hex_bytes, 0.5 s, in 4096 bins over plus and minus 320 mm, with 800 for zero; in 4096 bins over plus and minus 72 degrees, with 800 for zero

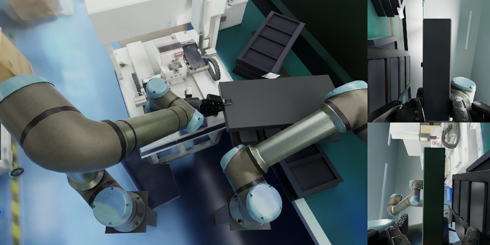R 639 725 484, -100 1 -8, 1 100 0, 71. L 176 726 451, 100 1 8, 1 -100 0, 35. Camera 958, 0 89 46, 100 0 0

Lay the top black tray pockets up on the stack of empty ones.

80B80887B80080080051C7FB7FC8067FE8027FFFFF
